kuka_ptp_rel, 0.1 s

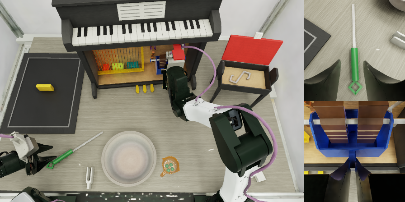R joints 25 113 60 31 18 6, 497 -127 78, 93 10 -36, 11 -99 0, 10. L joints 46 71 32 -72 62 114, 171 289 87, 51 -73 -45, -82 -57 0, 40. Camera 12 -44 826, 43 -2 -90, 0 -100 2

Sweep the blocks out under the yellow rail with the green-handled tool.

R: PTP_REL {A1 0.17, A2 -0.50, A3 -0.61, A4 0.15, A5 0.16, A6 0.07}
R: GRIP(0.0)
